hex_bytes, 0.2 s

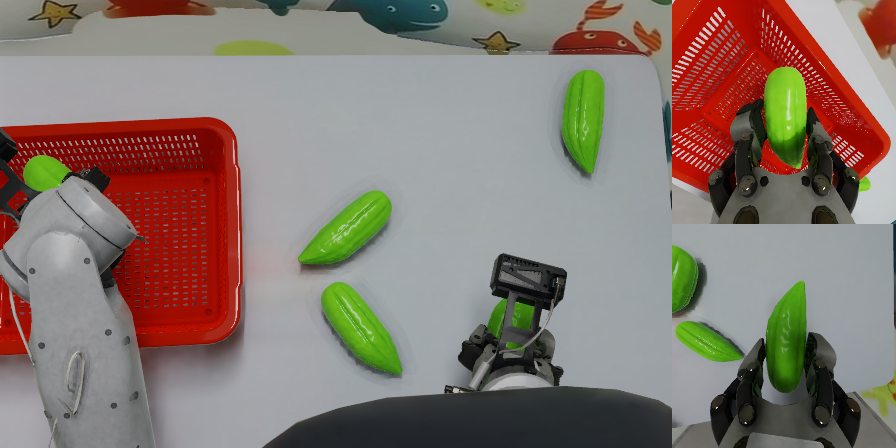R 189 931 91, 13 87 48, 97 0 -26, 53. L -302 912 250, -30 86 41, 67 -11 73, 51. Camera 1026, 0 97 23, 100 0 0

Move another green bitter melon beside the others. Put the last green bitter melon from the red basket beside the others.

800800808800800800E517FC7FB800800800800EA3
